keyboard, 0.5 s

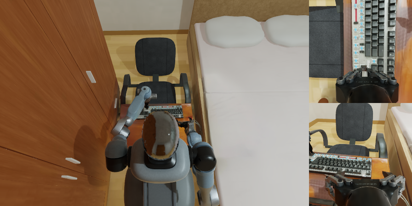R 215 1386 578, -14 60 79, 99 2 16, 104. L -85 1468 712, 0 100 4, 2 4 -100, 14. Camera 1526, -1 89 46, 100 1 0

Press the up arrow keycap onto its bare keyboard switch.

L> d1 f2 w6 k1 q1 x5
